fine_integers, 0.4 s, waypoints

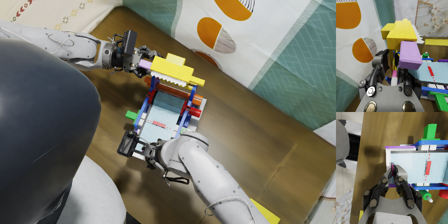R 259 -32 119, -9 50 -86, 98 22 2, 3. L 485 63 228, 40 -92 0, -90 -39 -18, 13. Camera 113 -203 1105, 28 19 -94, 55 -83 0
25915,-3205,11938,-16869,-21146,-4830,320,48496,6321,22845,14453,-11475,16247,1260

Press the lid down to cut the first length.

25935,-3201,11950,-16870,-21147,-4838,0,45855,5728,22396,13218,-14125,18104,1206
